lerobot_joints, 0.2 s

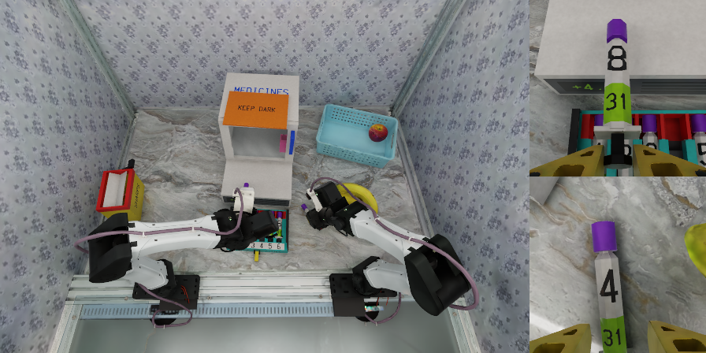R joints 31 68 29 -24 2 3, 224 -180 50, 40 19 -90, 45 -89 1, 29. L joints -73 83 54 -42 -43 -60, 203 63 142, 72 0 -69, -4 -100 -5, 13. Camera -161 -1 978, 50 0 -86, -1 -100 0
{"right_j1.pos": 30.7, "right_j2.pos": 68.3, "right_j3.pos": 28.7, "right_j4.pos": -24.1, "right_j5.pos": 1.8, "right_j6.pos": 3.2, "right_grip.pos": 31, "left_j1.pos": -73.4, "left_j2.pos": 82.8, "left_j3.pos": 54.2, "left_j4.pos": -42.4, "left_j5.pos": -43.5, "left_j6.pos": -60.0, "left_grip.pos": 14}

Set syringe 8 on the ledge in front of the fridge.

{"right_j1.pos": 30.3, "right_j2.pos": 65.9, "right_j3.pos": 28.5, "right_j4.pos": -20.3, "right_j5.pos": -0.5, "right_j6.pos": -0.8, "right_grip.pos": 32, "left_j1.pos": -65.3, "left_j2.pos": 87.6, "left_j3.pos": 54.5, "left_j4.pos": -19.5, "left_j5.pos": -43.3, "left_j6.pos": -43.8, "left_grip.pos": 0}
